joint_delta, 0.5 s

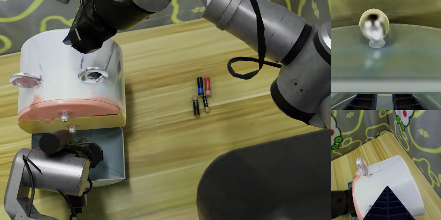R joints -92 -18 47 -50 -87 63 -106, 518 167 306, 21 69 -69, 89 -42 -16, 0. L joints -11 26 -13 -109 22 80 -105, 386 214 30, 34 -8 -94, 16 99 -2, 24. Camera 80 82 988, 35 -9 -93, -24 -97 0

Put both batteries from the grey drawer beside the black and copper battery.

L509508508453506535490476
